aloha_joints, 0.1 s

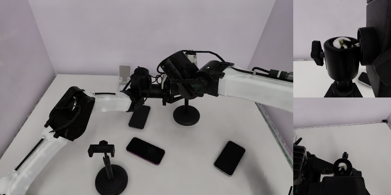R joints 51 104 93 -42 48 42, 381 -132 255, 83 -15 -54, -16 -99 4, 35. L joints -41 153 120 38 54 -6, 409 -142 191, -10 -99 5, -99 11 2, 21. Camera -170 4 676, 75 1 -67, 2 -100 1
[-0.724, 2.670, 2.098, 0.671, 0.944, -0.110, 0.23, 0.883, 1.807, 1.622, -0.733, 0.833, 0.727, 0.37]

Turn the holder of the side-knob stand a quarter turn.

[-0.719, 2.669, 2.105, 0.682, 0.962, -0.128, 0.00, 0.895, 1.809, 1.635, -0.783, 0.893, 0.696, 0.14]
